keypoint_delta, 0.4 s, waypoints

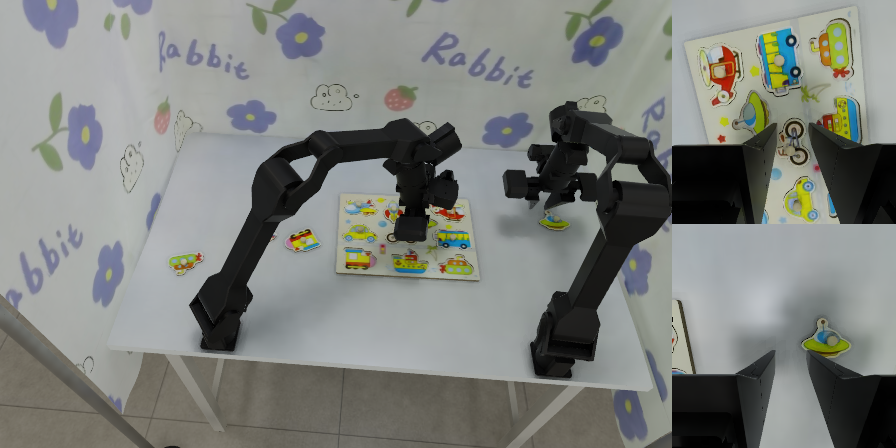R 445 822 705, 1 100 10, 100 0 -6, 30. L 177 821 655, 24 97 -2, -22 3 -97, 31. Camera 881, 0 78 62, 100 0 0

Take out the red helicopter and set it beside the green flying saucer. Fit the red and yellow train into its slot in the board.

R379498504494501499503502498 L345498508449506503489506495
